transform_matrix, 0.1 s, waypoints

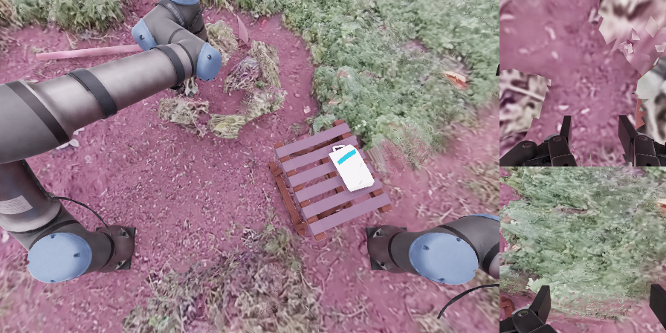R 375 -539 411, 46 0 -89, -2 -100 -1, 88. L 626 165 91, 0 0 -100, -11 99 0, 46. Camera 86 -6 760, 26 1 -97, 0 -100 -1
right matrix: 0.886 -0.022 0.464 0.375 -0.024 -1.000 -0.001 -0.539 0.463 -0.010 -0.886 0.411; gripper: 0.088
left matrix: -0.994 -0.111 0.004 0.626 -0.111 0.994 0.001 0.165 -0.004 0.001 -1.000 0.091; gripper: 0.046

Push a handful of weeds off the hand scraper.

left matrix: -0.995 -0.103 -0.001 0.628 -0.103 0.995 0.006 0.172 0.000 0.006 -1.000 0.066; gripper: 0.045
